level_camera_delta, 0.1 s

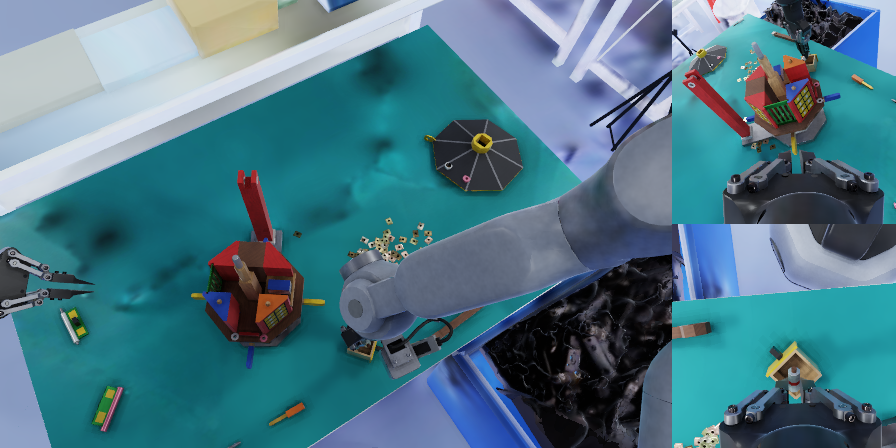R 51 855 199, -3 100 6, -89 0 -46, 12. L -365 661 228, 70 70 17, -10 32 -94, 10. Camera 906, 0 89 45, 100 0 0

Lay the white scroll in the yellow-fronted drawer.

R498508500500500501488 L500500500500500500499
